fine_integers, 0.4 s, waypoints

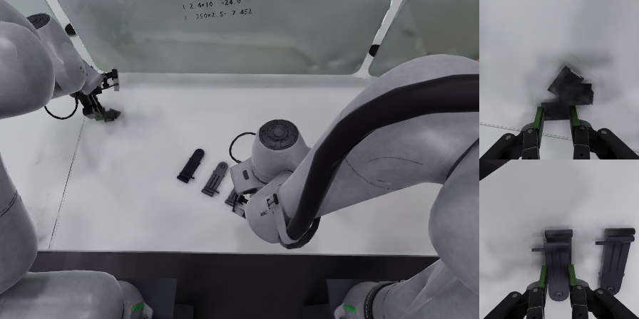R 281 -60 24, -1 0 -100, 45 89 -1, 30. L 566 452 14, 0 0 -100, -96 -28 0, 37. Camera 3 2 849, 43 1 -90, 0 -100 -1
28089,-5989,2399,-7191,-30522,61,2955,56607,45193,1414,-25118,18866,15,3734

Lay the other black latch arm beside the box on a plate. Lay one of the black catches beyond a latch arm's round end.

27994,-5661,2624,-7291,-30561,37,0,56623,45166,1401,-25097,18865,14,25
